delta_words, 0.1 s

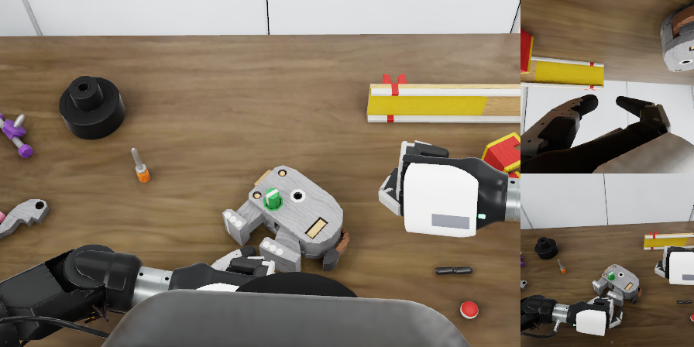R 145 744 453, -20 58 79, -97 -1 -24, 23, tips -5 121 182, -5 162 177, -14 122 115, -33 124 111, -52 127 109. L -36 833 362, 54 49 68, 79 -1 -61, 56, tips 9 103 184, 8 178 179, 17 123 114, 36 124 110, 55 127 108. Camera 864, -5 85 52, 100 6 0

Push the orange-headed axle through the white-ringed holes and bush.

R right 0 open 6t500500500i500499500 L left 3 down 1 away 1 tipleft 1 open 8t500500500i500500500r500500500
